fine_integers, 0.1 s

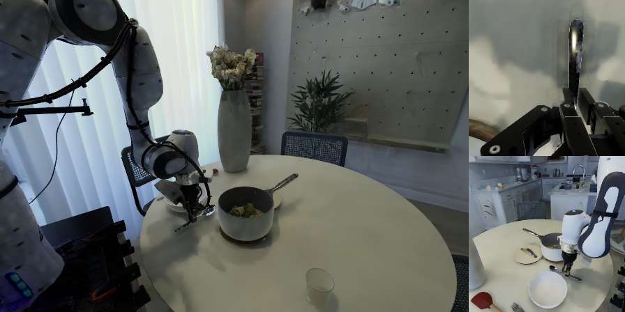R 450 87 34, 0 1 -100, -14 99 1, 10. Camera 188 -584 584, 52 76 -39, 82 -57 -2
44997,8746,3369,2187,-31322,-154,960

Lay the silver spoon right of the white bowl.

45871,8393,2129,2731,-31307,-22,13
